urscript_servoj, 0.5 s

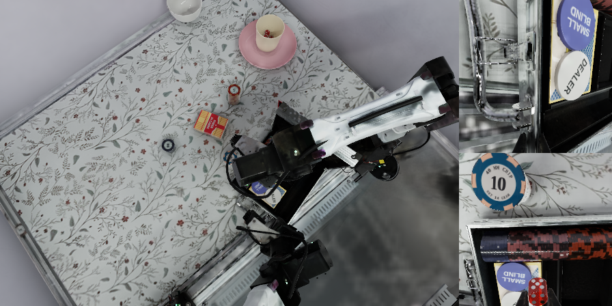R joints 69 106 84 -64 4 56, 144 -72 98, 11 4 -99, 21 -98 -2, 14. L joints -99 108 62 -19 -25 -111, 1 -18 35, 36 -46 -81, 17 -82 54, 11. Camera 115 71 759, 17 -15 -97, -64 -76 0
servoj([1.2017, 1.8445, 1.4653, -1.1237, 0.0730, 0.9771]) # right
rq_move(218) # right
servoj([-1.7320, 1.8777, 1.0875, -0.3380, -0.4335, -1.9320]) # left
rq_move(225) # left

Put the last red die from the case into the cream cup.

servoj([1.0820, 2.1050, 2.1336, -1.4982, 0.1040, 0.7944]) # right
rq_move(234) # right
servoj([-1.7299, 1.8902, 1.0824, -0.3145, -0.4363, -1.9281]) # left
rq_move(255) # left
